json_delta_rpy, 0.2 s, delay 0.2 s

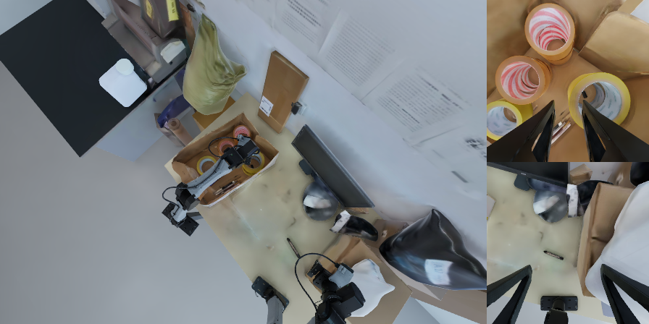R 273 -350 306, 47 1 -88, 3 -100 0, 98. L 472 234 166, 33 14 -93, 43 -90 2, 41. Camera 265 62 1235, 16 13 -98, 61 -79 0

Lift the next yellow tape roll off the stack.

{"left": {"position": {"x": 2.0, "y": -4.1, "z": -4.0}, "rotation": {"roll": 0.1, "pitch": 0.0, "yaw": 0.2}}}
